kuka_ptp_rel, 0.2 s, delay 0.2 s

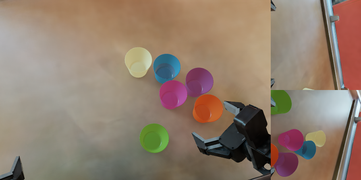R joints 55 -27 3 -160 -9 46 4, 233 -142 185, 68 38 -63, 49 -87 0, 100. L joints 52 9 42 -160 20 49 -32, 260 332 249, 79 -20 -58, -27 -96 -4, 107. Camera 158 53 869, 26 -6 -96, -24 -97 0

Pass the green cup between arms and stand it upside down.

R: PTP_REL {A1 -12.45, A2 -2.70, A3 10.40, A4 5.01, A5 1.31, A6 4.63, A7 4.24}
R: GRIP(98.8)
